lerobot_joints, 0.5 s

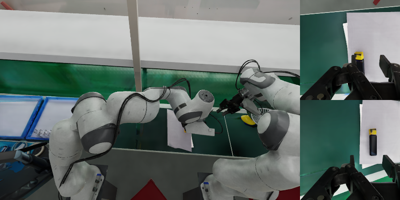R joints -19 -1 -1 -133 27 104 -37, 400 -409 203, -23 55 -80, 2 83 56, 52. L joints -55 23 -11 -101 4 125 -64, 281 -212 193, 0 -3 -100, 8 100 -3, 45. Camera -129 21 1091, 55 2 -83, 7 -100 2
{"right_j1.pos": -18.5, "right_j2.pos": -1.3, "right_j3.pos": -0.8, "right_j4.pos": -133.1, "right_j5.pos": 26.7, "right_j6.pos": 104.5, "right_j7.pos": -36.5, "right_grip.pos": 59, "left_j1.pos": -55.3, "left_j2.pos": 22.7, "left_j3.pos": -10.7, "left_j4.pos": -100.6, "left_j5.pos": 3.9, "left_j6.pos": 125.4, "left_j7.pos": -63.9, "left_grip.pos": 51}

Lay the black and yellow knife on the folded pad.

{"right_j1.pos": -18.5, "right_j2.pos": -1.3, "right_j3.pos": -0.8, "right_j4.pos": -133.1, "right_j5.pos": 26.7, "right_j6.pos": 104.5, "right_j7.pos": -36.5, "right_grip.pos": 59, "left_j1.pos": -55.4, "left_j2.pos": 23.2, "left_j3.pos": -10.7, "left_j4.pos": -99.6, "left_j5.pos": 4.0, "left_j6.pos": 125.0, "left_j7.pos": -63.9, "left_grip.pos": 51}
